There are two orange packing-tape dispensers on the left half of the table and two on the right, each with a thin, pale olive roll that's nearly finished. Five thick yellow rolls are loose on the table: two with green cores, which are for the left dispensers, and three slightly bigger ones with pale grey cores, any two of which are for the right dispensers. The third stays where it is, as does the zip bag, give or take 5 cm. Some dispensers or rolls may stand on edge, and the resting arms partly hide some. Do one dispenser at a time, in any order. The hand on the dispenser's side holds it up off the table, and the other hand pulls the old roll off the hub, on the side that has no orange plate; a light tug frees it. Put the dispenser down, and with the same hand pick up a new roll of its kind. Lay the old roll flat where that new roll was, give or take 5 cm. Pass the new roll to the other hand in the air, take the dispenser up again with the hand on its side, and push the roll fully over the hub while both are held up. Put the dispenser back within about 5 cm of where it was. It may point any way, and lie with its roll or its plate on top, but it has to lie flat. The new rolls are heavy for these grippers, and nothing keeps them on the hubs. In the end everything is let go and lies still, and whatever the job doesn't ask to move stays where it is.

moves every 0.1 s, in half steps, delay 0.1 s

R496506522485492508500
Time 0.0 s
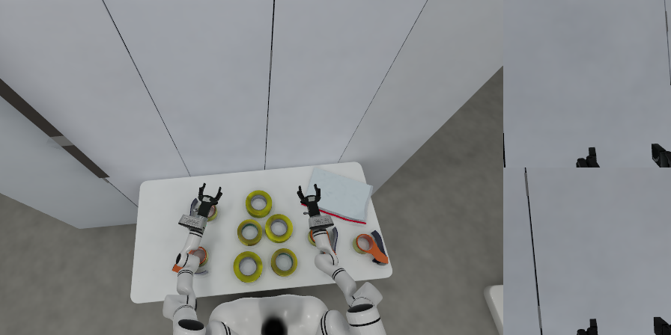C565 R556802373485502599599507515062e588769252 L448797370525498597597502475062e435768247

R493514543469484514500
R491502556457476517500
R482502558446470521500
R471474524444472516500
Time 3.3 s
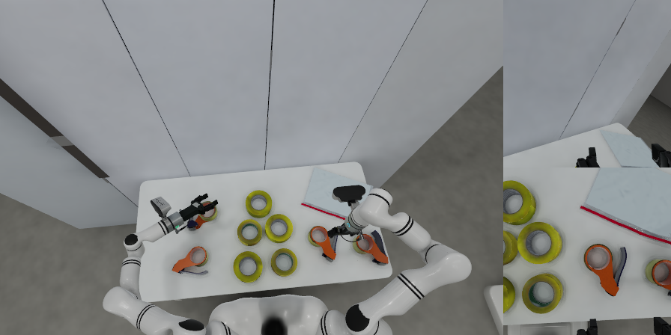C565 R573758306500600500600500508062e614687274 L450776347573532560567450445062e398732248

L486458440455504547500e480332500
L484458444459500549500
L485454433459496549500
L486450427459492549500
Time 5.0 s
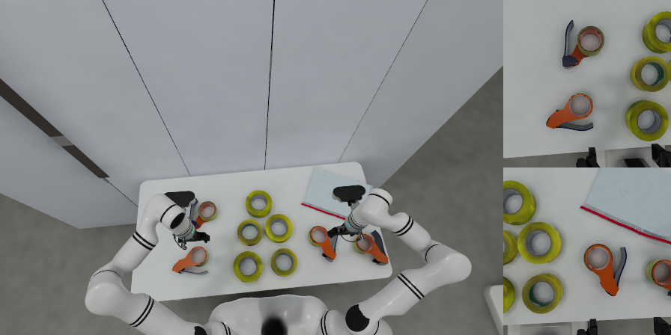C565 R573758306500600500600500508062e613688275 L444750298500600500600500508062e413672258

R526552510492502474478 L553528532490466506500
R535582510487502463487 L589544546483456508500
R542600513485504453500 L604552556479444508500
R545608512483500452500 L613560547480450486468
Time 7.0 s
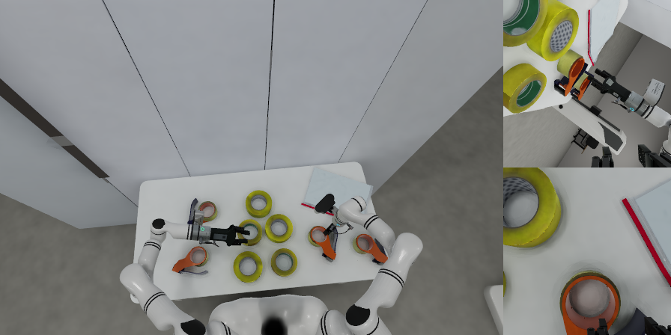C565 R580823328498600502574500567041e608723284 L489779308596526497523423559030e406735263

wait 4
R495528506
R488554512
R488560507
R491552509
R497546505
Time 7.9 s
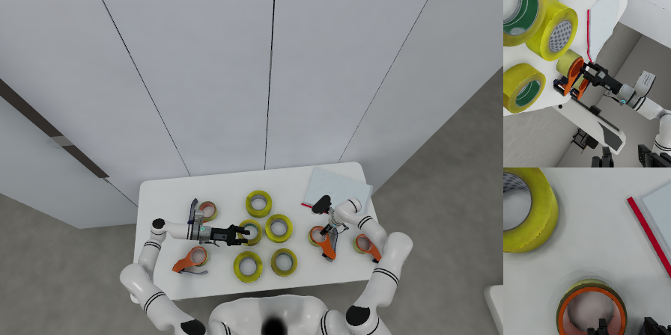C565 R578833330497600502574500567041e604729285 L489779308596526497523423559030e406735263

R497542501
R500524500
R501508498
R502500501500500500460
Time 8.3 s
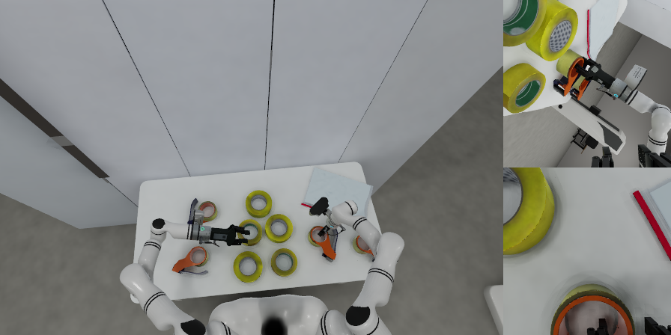C565 R578840330497600502574500567041e601733286 L489779308596526497523423559030e406735263

R500500500500500500460
R500500500500500500473
R500500500500500500489
R500500500500500500489
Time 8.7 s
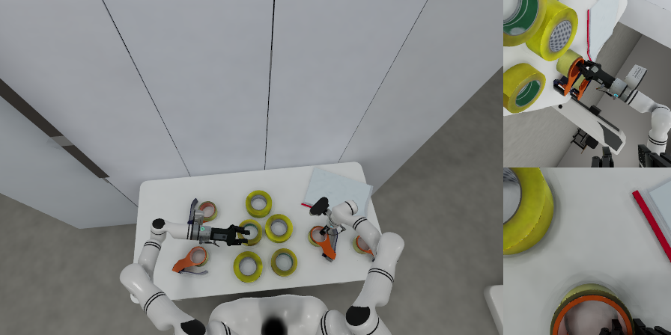C565 R578840330497600502574500567013e602732286 L489779308596526497523423559030e405734262

R500500500500500500489
R498468499 L498506510492490512500
R496436498 L494512522483482523500
R466414497497502521490 L489520528476474537500
R434410491493506543490 L487526536469468547500
R419410488491512556490 L495506533485466541500
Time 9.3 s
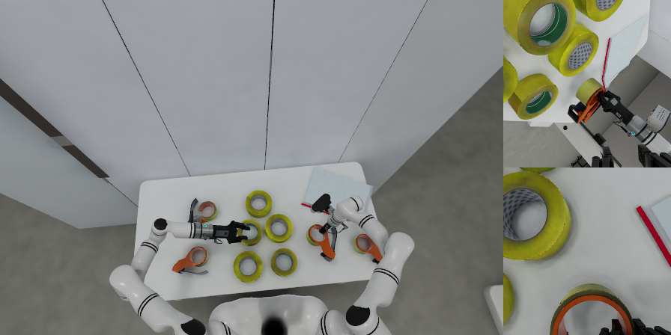C565 R572827329486599500574511566013e606727285 L489782314589545506525440576030e401725260

R411410482490514559490 L501494531502464538500
R407410482488514563490 L512466508525472512500
R407410482488514563490 L520440494549482486500e456518411
R404410483487514565490 L511446481533492463500e466606395
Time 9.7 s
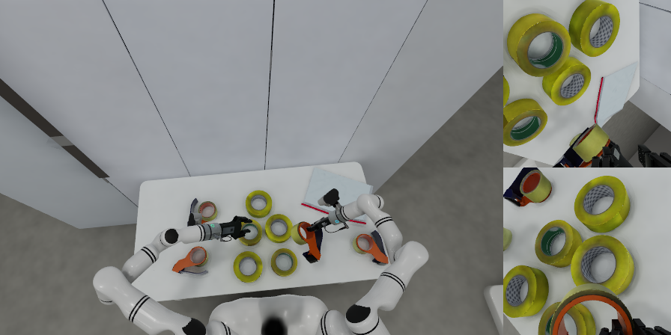C565 R552808325444583495567548557013e612729279 L491777319578555530516436575030e397712256

R401408480487512565490 L505448480520506448500
R401410480487514565490 L494446488522520449500
R401410480487512565490 L494440490529530456500
R402410478487510565490 L493436492537536464500
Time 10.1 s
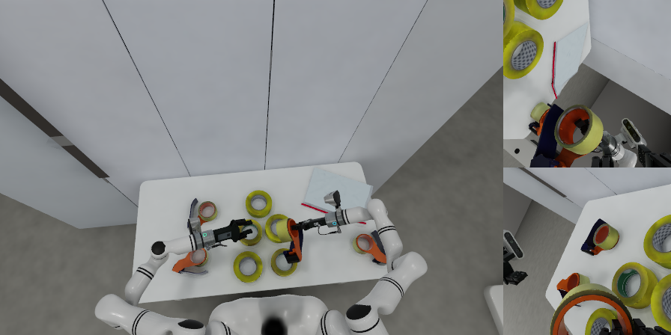C565 R531789321412548496541579546013e612738273 L492765315594520529500418558030e396734243

R404408479487512565490 L495436491541542470500
R424428482489510550490 L498448495532534480500
R442442486495506538490 L502460496523524484500
R471468495497504521490 L501482498511512492500
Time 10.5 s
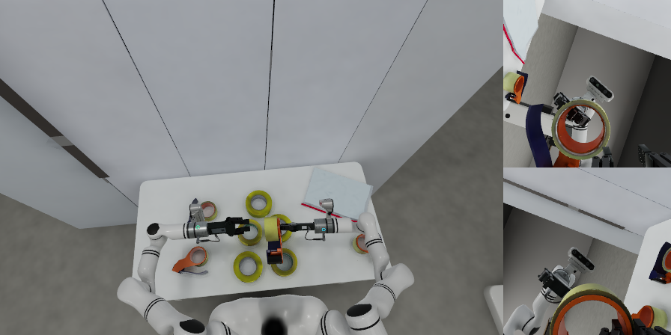C565 R514773317400510501509592537013e606751267 L491753313600497506495407536030e406742256

R492488498499500506490 L501496503
R501494503 L500500500
R499494502
R500494500
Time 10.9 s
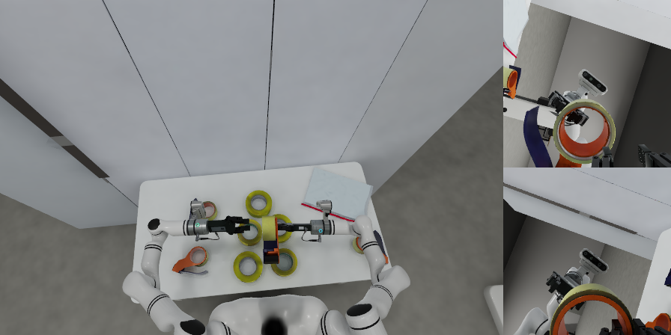C565 R511771317400504501505593536013e605754265 L491751313600495502494406533030e409742260

R500496500
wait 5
L526504510
L552508520
L565504513
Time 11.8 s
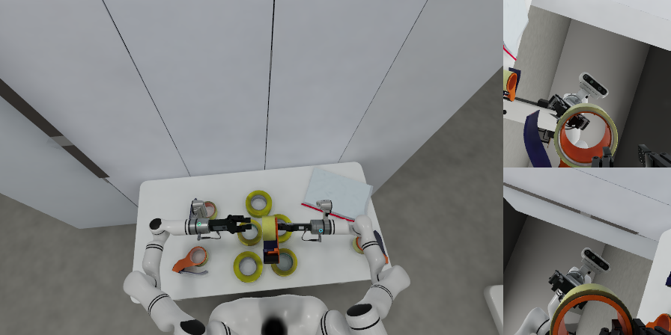C565 R511770317400504501504593537013e605754266 L494752315600495503494406533030e410743261

L560500509
L552498502
L547498498
L528500498
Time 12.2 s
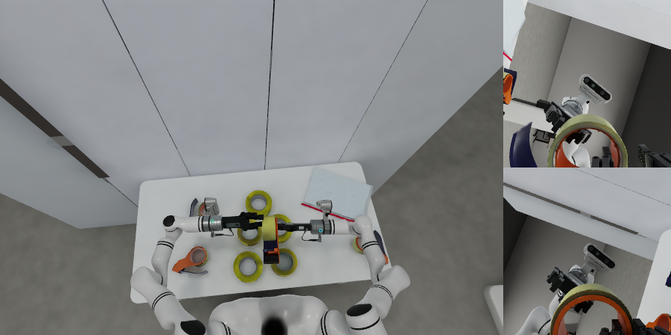C565 R511770317400504501504593537013e605754266 L505752317600495503494406534030e413745263

L511500496
L503500499500500500470
L503500499500500500470
L501500498500500500484
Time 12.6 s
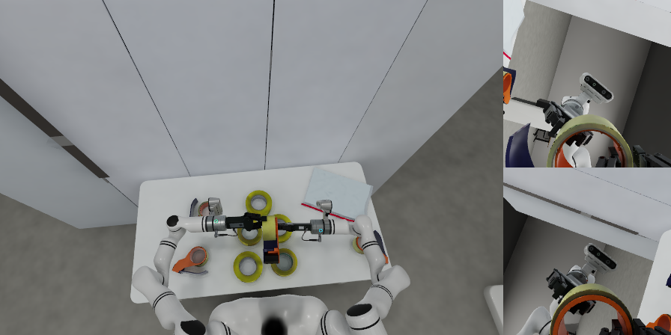C565 R511770317400504501504593537013e605754266 L507752317600495502494406533014e414745264

L502500501500500500488
L501500503500500500488
L501500503500500500488
L502498501
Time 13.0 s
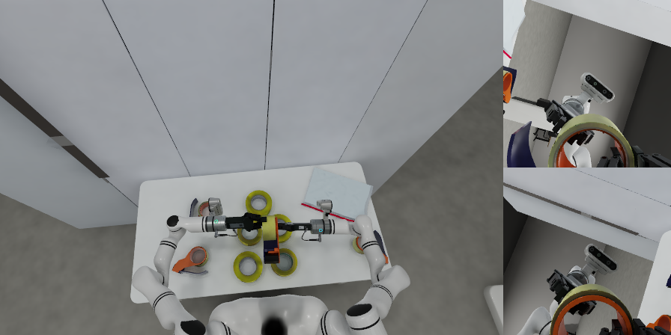C565 R511770317400504501504593537013e605754266 L507752316600495502494406534012e414745264

L500498500
hold
hold
hold
R499500497500500500529
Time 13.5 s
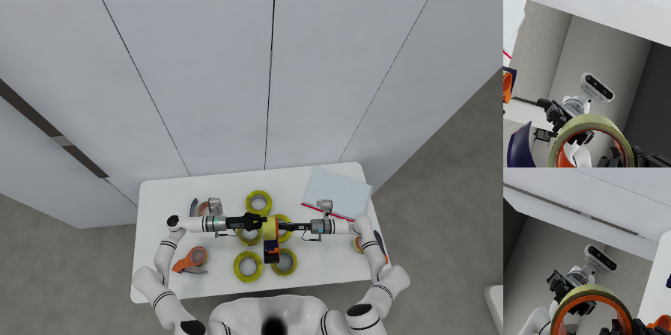C565 R512770317400504502504593537013e605754266 L507752317600495502494406534012e414745264

R499500497500500500529
R500500500499500502522
R500498504499502502505
R500498504
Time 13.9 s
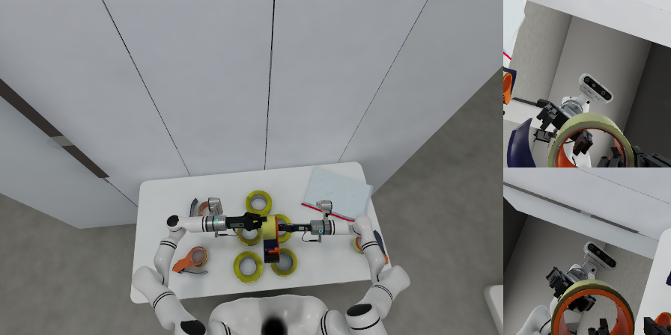C565 R511770316400504501504593536039e605754265 L507752317600495503494406533012e414745264

hold
hold
R530498501
R560498500
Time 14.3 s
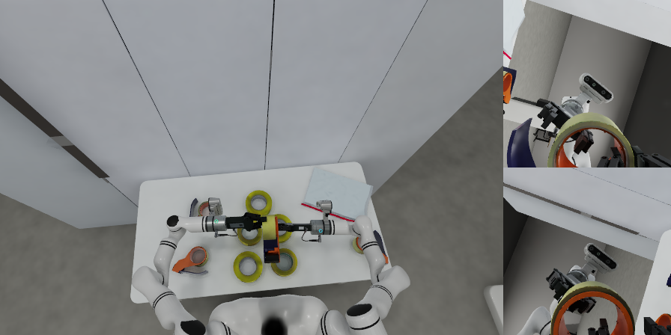C565 R512770316400503501503593536040e605753266 L507752317600495502494406533012e414745264

R561500516507498494523
R547500527514496489523
R513500553533490478513 L477502502501504516490
R487506574546484469500 L454502503505508531490
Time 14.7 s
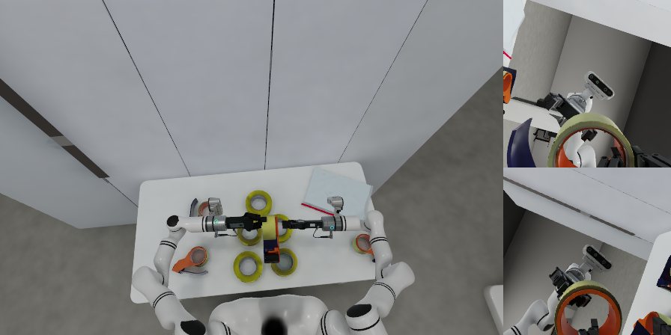C565 R522770320400510499508589545061e606748270 L506752316600497502496406534012e413743264

R456514570552484465500 L430502507513512548490
R439534553556486462500 L414506508512516559490
R440550525556484462500 L405502513514516564490
R448554506555484464500 L405502513514516564490
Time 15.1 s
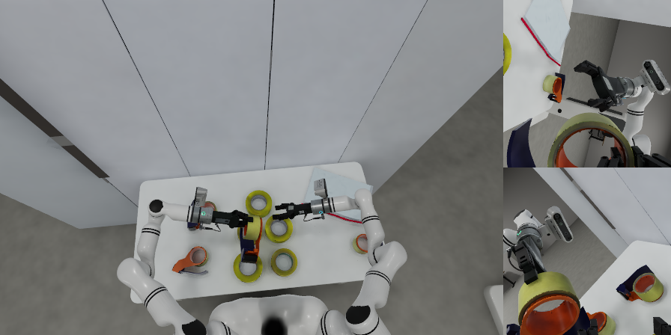C565 R513776333407536498522561576061e600739283 L491754317595532493532409527012e408725270

R487564490556478460500 L422514520512508563490
R519566483556472456500 L435528529511500565490
R544570472554472455500 L471556537509488562490
R552568456554470455500 L501576549509476555490
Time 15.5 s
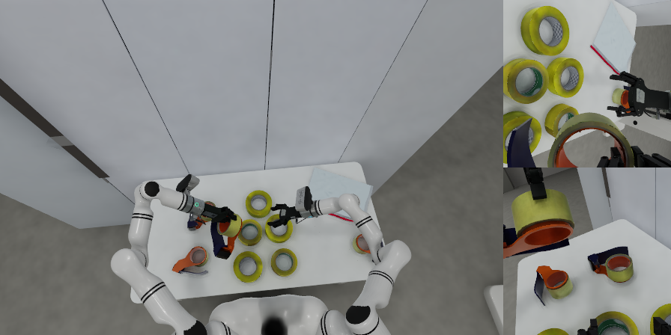C565 R513790331422563504519518597061e604736282 L476760321570571493571433522012e411706275

R560572440552470456500 L533590547509470542490
R557568432551468458500 L552594549507464532490
R544554439540474466500 L568594543507464523490
R528538451529480476500 L579592544508464517490
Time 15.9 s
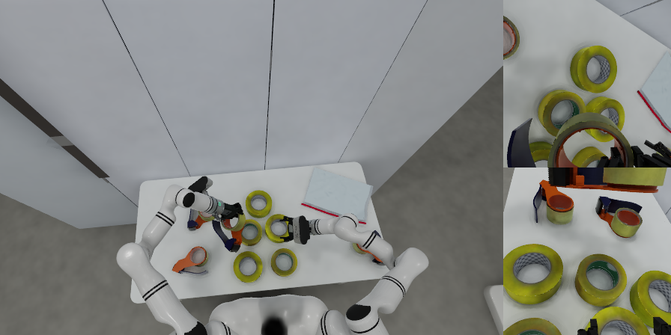C565 R525804321444581518498477597061e613733275 L482779332545588512578455543012e416702278

R514518476514490489500 L582590541507466514490
R503506488 L582590541508466517490
R502500501 L582588541508466517490
L581586543508470515490
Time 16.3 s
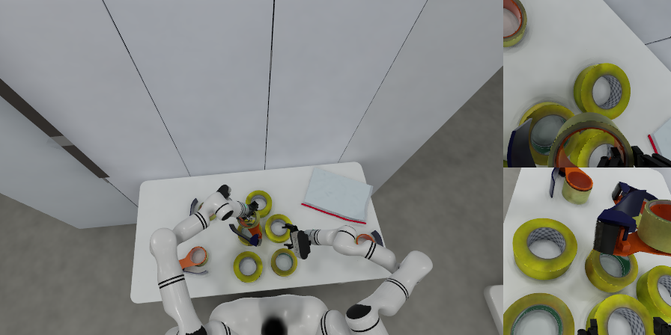C565 R527808317449583522490469594061e616732272 L497798341528592526565461566012e433704287

L566570533506476512490
L551552524504484511490
L524526516503492508490e547536500
L508506506e512520499
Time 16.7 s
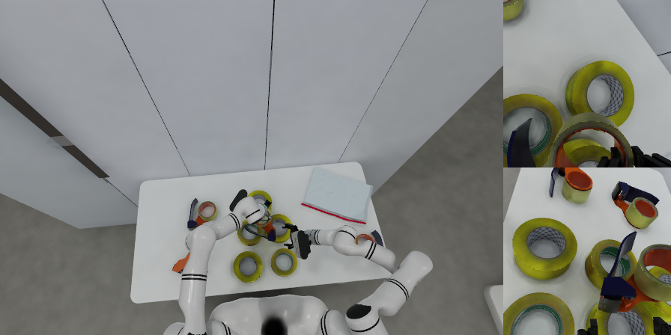C565 R528808317449583522490469594061e616732272 L508811347516593532555464575012e454712291

hold
L498502504
L500500504
L500500504
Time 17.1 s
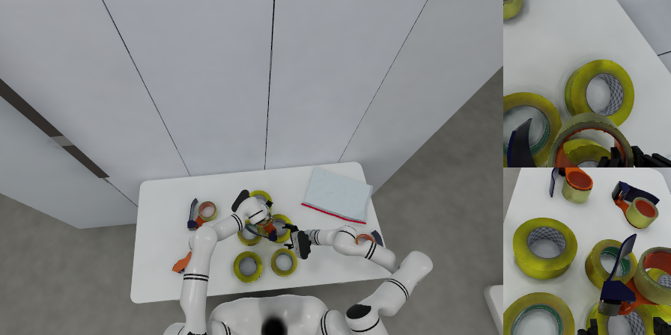C565 R528808317449583522490469594061e616733272 L509811347515593532555465576012e456714290

hold
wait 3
R478518505501502503500
R458538509502504505500
R453544506499502506500
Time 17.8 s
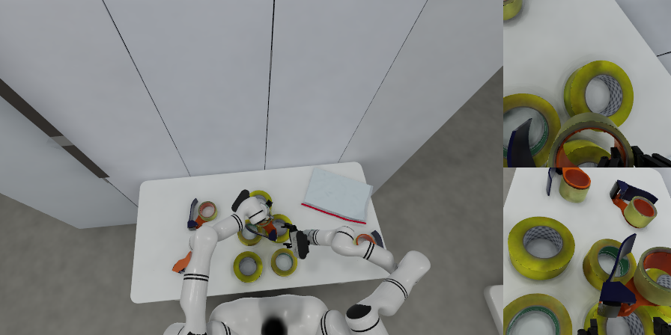C565 R525811318448582524491467594061e614735272 L509812347515593533555464575012e456714290

R458542509
R468538511
R472534509
R487520505
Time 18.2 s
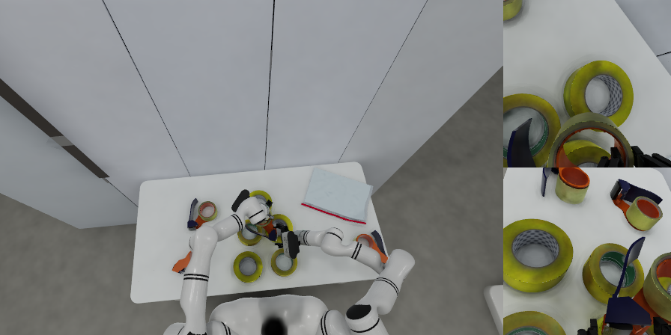C565 R518819320447581524492467594061e608742274 L509811347515593533555464575012e456714290

R493504501
R497500501501500503460
R497500501501500503460
R501502498500502500460
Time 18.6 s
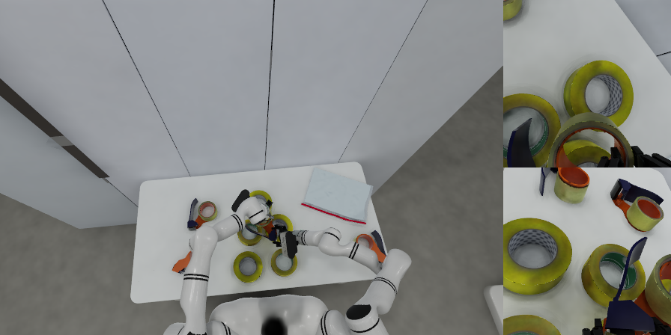C565 R516820320446581524492467594051e607744274 L509811347515593533555464575012e456714290

R501500498498502499460
R499500497498500499460
hold
hold
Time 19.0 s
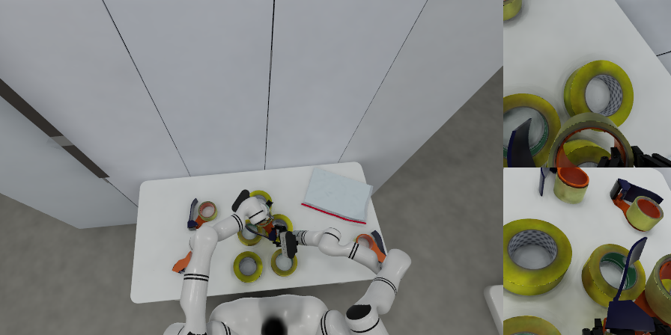C565 R516820320446581524493467594051e607744274 L509812347515593533555464575012e456714290

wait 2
L499500502501500498514
L499500502501500498507
hold
R496498503
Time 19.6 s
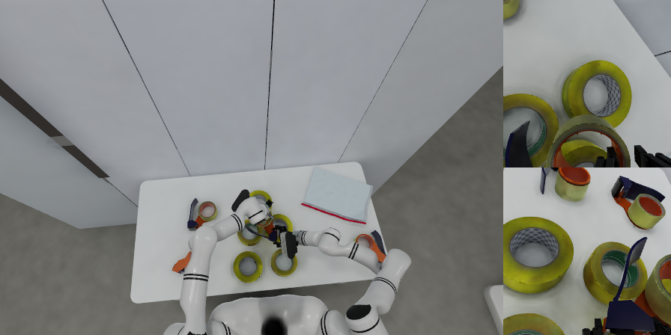C565 R517821320447581524493468594051e607744274 L509811348516593533555464575019e456714290

R496498503
R496498503
hold
L500488496500504504500
L499474493500506509500
L502478496502504505500
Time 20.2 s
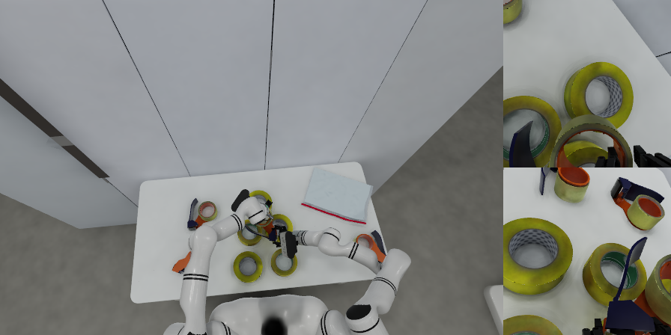C565 R517821320447581524493467594051e607744274 L508810347514593533557465574018e456713290

L505492498
hold
hold
hold
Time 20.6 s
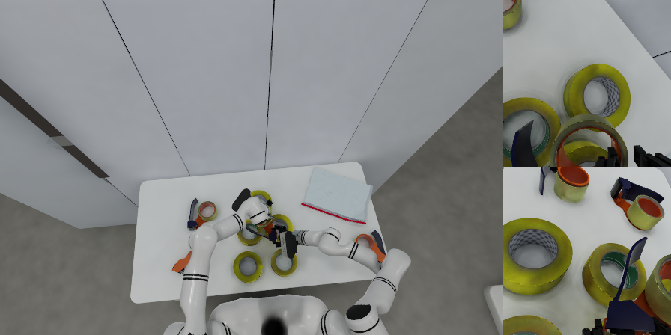C565 R516821320447581524493467594051e607744274 L508808347513593534558465574018e456711290

L504500500
L505502498
L505504498500500500482
L503502499500500500482
L502500501500500500493
L500500500500500500494
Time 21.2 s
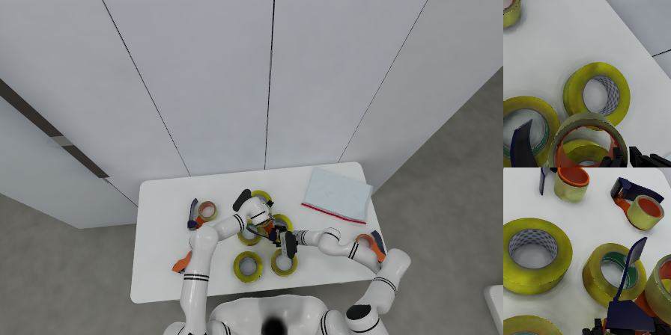C565 R516821320447581524493467594051e607744274 L509809347513593534558465574007e457711290

L500500500500500500494
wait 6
L499492497
L498484495
L498476490
R505504498 L501472489
R507504499 L501456485e480480500
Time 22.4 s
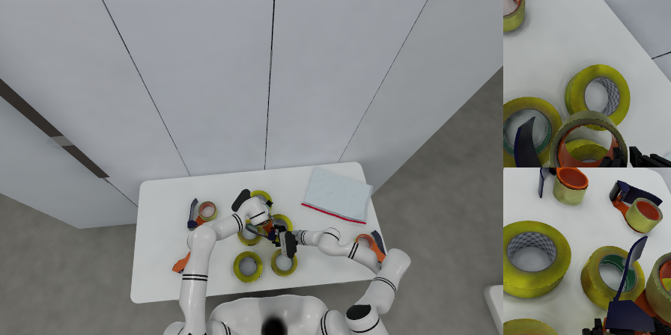C565 R516820320446580524493467594051e607744275 L508806345513593534558466574007e455709290

R507506499 L498442481e474472499
L490446484
L491450487
L496470494
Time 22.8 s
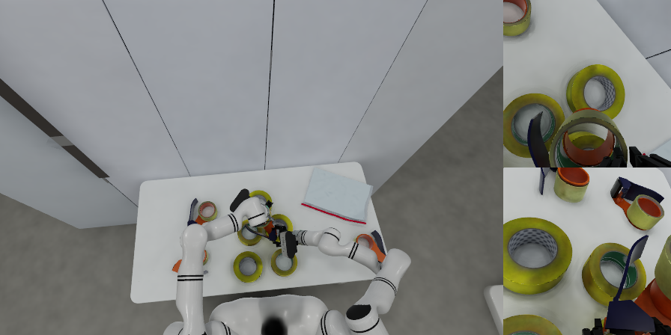C565 R517821320447581524493467594051e607744274 L507796341513593533558466574007e451704290

L499488502
hold
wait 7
R528490491494518504490 L481484484497512505494
R558480481488536507490 L463468471495524511494
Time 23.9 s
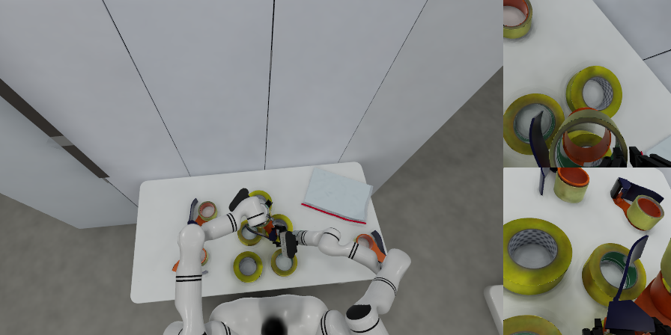C565 R517820320447581525496468595051e608744272 L506793340513593533560466572007e449701290

R592484473487552509490 L444482456494530513494
R610488468485564513490 L433506442491536514494
R622502462489564515490 L424538427489540515494
R623510465496562514490 L422556421490538513494
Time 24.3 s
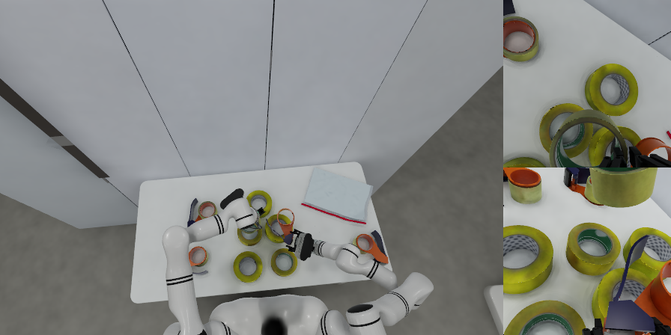C565 R537817314452580537537480591051e619744253 L495791330511596525580476555007e439698288

R617526458491556514490 L422570417488538512494
R609536452490548517490 L425574420488538512494
R581552450486526516490 L429574422489538510494
R558568443482506514490 L431574421487536509494
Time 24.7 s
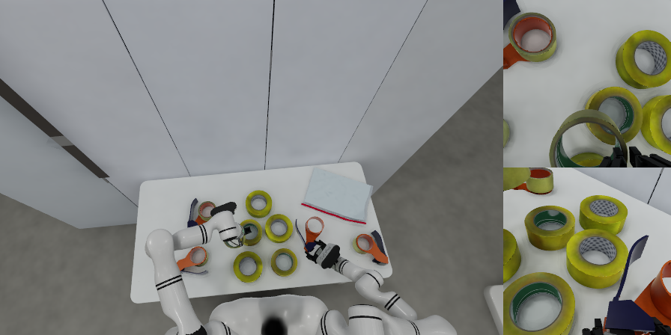C565 R558823305458577548568492573051e624739228 L480805315509598515595487530007e427701285

R536562466488500507490 L446560437489526508494
R531556486493500501490 L460544450493518506494e469540485
R506546496e501494567 L482522474495510502494e476534489
R511546501e493506557 L494510484
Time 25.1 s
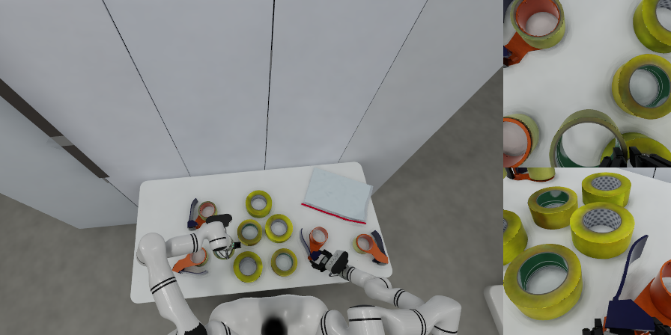C565 R564835299454578543569501572051e628730239 L470815304505600508599494512007e421707282

R501526498e493502543 L504502497
R498508499e497496525 L502504496
R503502499501496498514e500500504 L502504496
R503502499501500498512 L501504494
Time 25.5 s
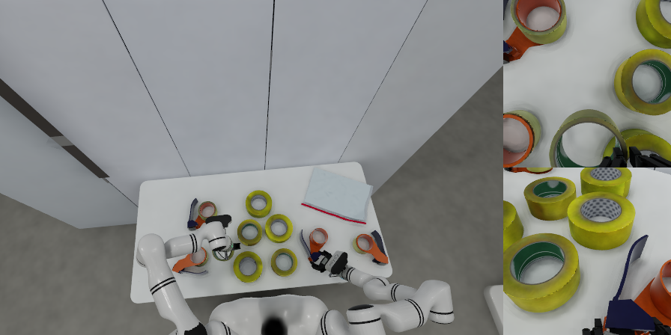C565 R565839299453578542569502573052e628729248 L470815303505600507599494512007e420709281

R502502501500500500510 L500502496
Re498498508
R503500504
hold
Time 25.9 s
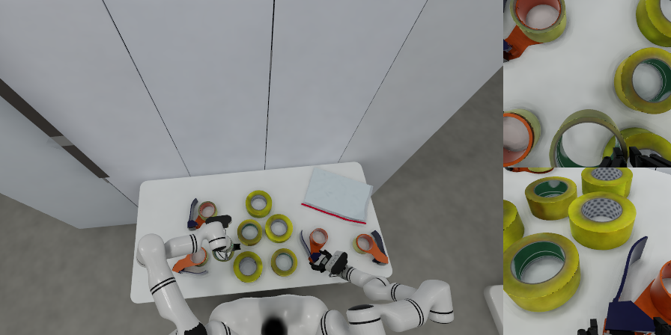C565 R565839299453578542568501573061e628729248 L470815303505600507599494512007e420709281

hold
hold
hold
hold
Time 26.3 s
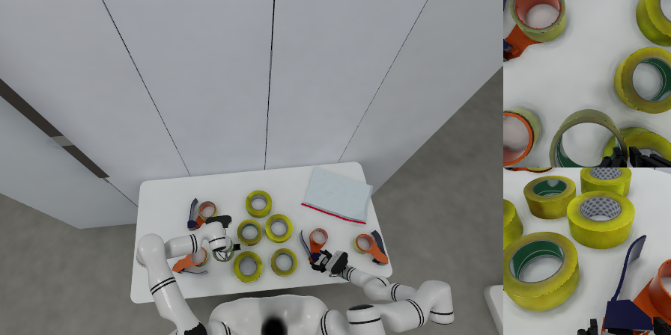C565 R565839299454578542568501573061e628729248 L470816303505600507599494512007e420709281

hold
R515478487e510476485
R528454473e517446482
R519446478496502500496
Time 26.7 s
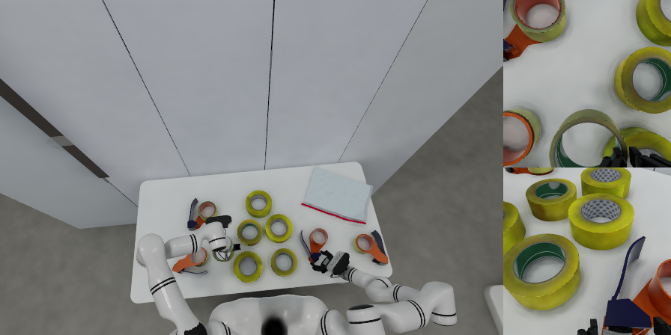C565 R566836297453578542568502573061e629726246 L470816303505600507599494512007e420709281

R498446486492504503500
R452446508482508509500
R420450524471514515500
R391442539472514518500
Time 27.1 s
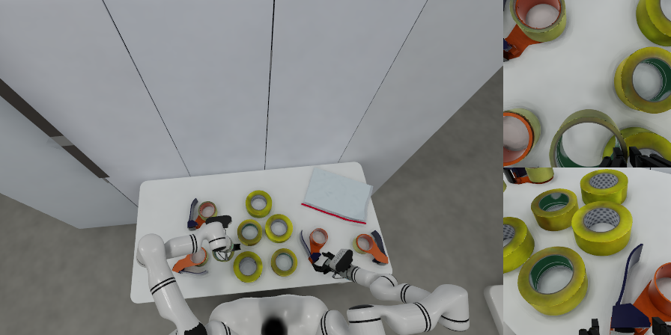C565 R562826296452580536572513568058e630719245 L470816303505600507599494512007e420709281

R385446536471512515500e481550551
R378450529470514512500
R375458521469514510500
R371472505469512501500
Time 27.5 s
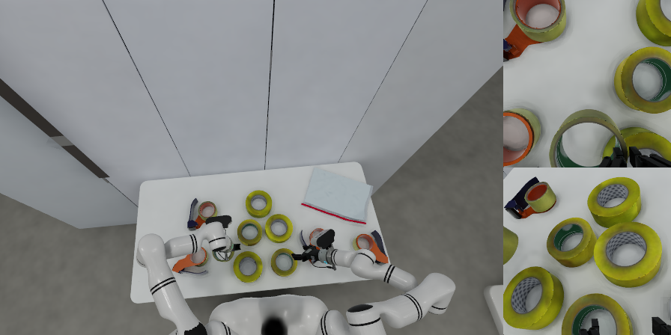C565 R539816302448582522578536551058e624729257 L470816303505600507599494512007e420709281

R372482495468516494500
R384490487462524487500
R400498486454532480500
R425514476456540471500
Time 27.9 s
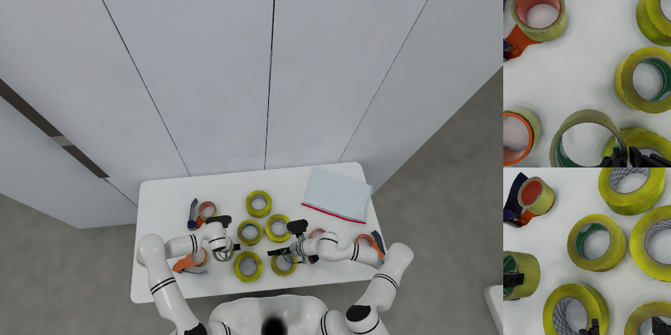C565 R515814300456590506588542522058e603738280 L470816303505600507599494512007e420709281

R442526464461546461500
R451540439478538457500
R456548428494532453500
R466542431498518462500
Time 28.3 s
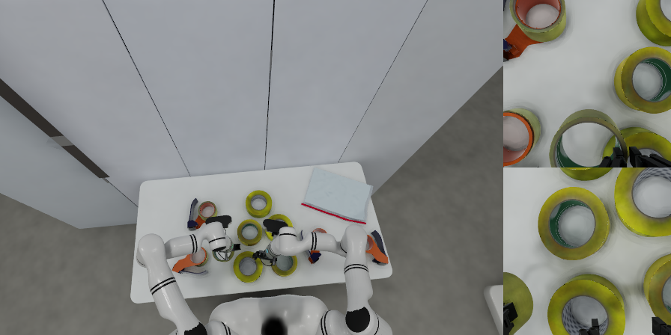C565 R503820291483598495597516482058e572739293 L470816303505600507599494512007e420709281

R477532451502512472500
R492516481502506486500
R499504493
R504500502
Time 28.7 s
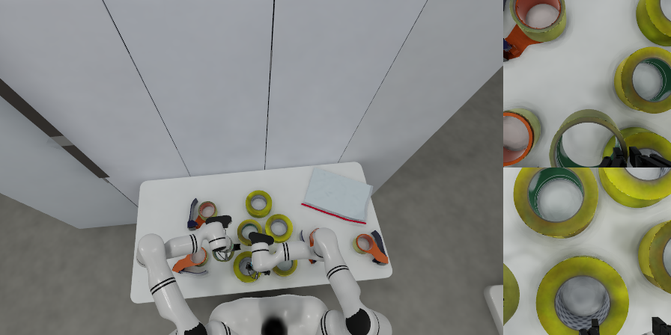C565 R499825283498600496597501475058e553740291 L470816303505600507599494512007e420709281

hold
hold
R504526511
R505554518
R507560512
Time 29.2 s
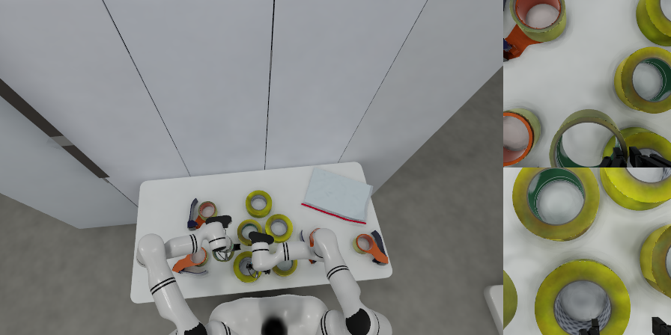C565 R499829285498600497597501475058e553741291 L470816303505600507599494512007e420709281

R504554506
R502548501e491504496
R501544498e488500497 Le495512497
R501524503 Le495512497
